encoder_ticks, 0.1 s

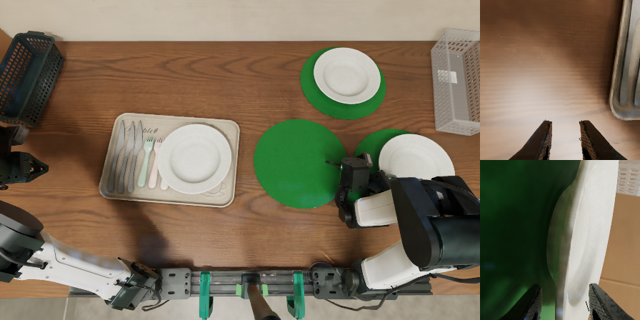R joints 3 103 16 37 58 -43, 258 -384 36, 36 -84 -41, 16 -38 91, 33. L joints 53 117 97 -72 21 53, 269 523 122, 27 -25 -93, 0 -97 26, 22. Camera 63 34 785, 33 -1 -95, 0 -100 1
2082,3223,2225,2466,2708,1560,33,2654,3382,3149,1228,2291,2651,22

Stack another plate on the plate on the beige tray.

2083,3229,2230,2468,2704,1553,33,2654,3382,3149,1228,2291,2651,21
